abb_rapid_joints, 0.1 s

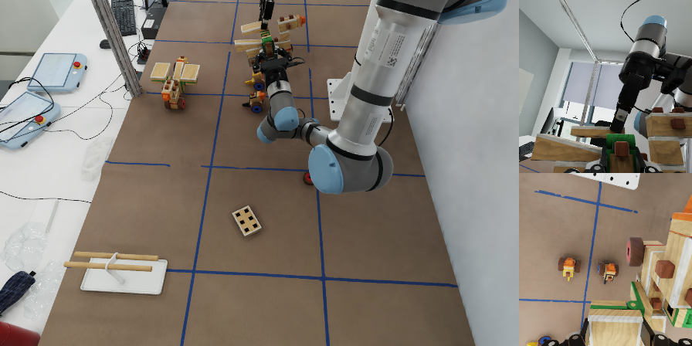R joints 33 -36 113 -112 107 -117, 420 7 350, 17 20 -96, -15 97 18, 63. L joints -29 -116 -78 -225 -91 -31, 397 112 332, 21 -95 24, -97 -17 18, 32. Camera 385 1124 1007, 2 -57 -82, -100 -4 0
T_ROB_R: MoveAbsJ [33.0,-35.8,112.9,-112.1,107.2,-117.3], vmax, fine, tool0;
T_ROB_R: g_MoveTo 63.3;
T_ROB_L: MoveAbsJ [-28.6,-116.3,-77.8,-224.7,-90.6,-30.6], vmax, fine, tool0;
T_ROB_L: g_MoveTo 31.8;

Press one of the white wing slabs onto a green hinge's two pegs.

T_ROB_R: g_MoveTo 77.6;
T_ROB_L: g_MoveTo 0.0;
